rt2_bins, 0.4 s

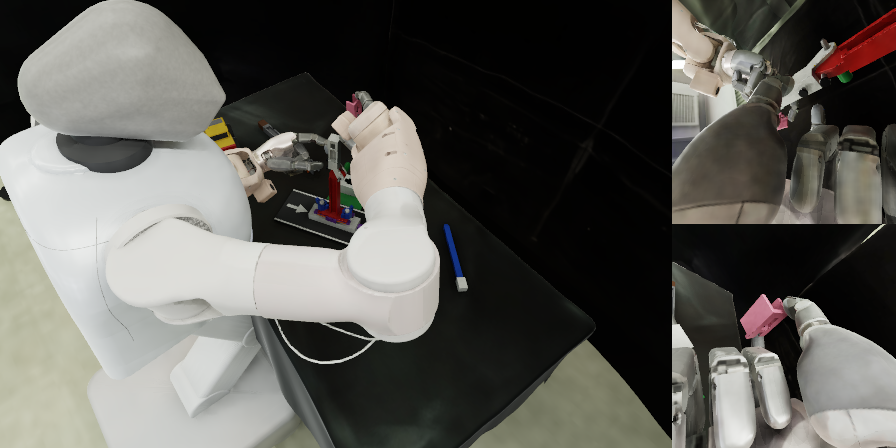R 491 6 341, 21 98 4, -9 -2 100, 42, tips -50 -72 200, -46 -124 200, -22 -78 97, -3 -80 91, 16 -85 80. L 407 22 223, 51 -86 -4, 86 51 -4, 38, tips -46 74 197, -44 121 197, -25 78 97, -3 80 93, 15 86 83. Camera -18 -594 950, 36 49 -79, 80 -61 -1

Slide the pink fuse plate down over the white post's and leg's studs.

0 123 129 143 138 130 129 184 128 128 128 128 128 128 128 128 128 128 128 128 128 128 128 128 128 128 128 128 128 151 128 128 128 128 128 128 128 128 128 128 128 128 128 128 128
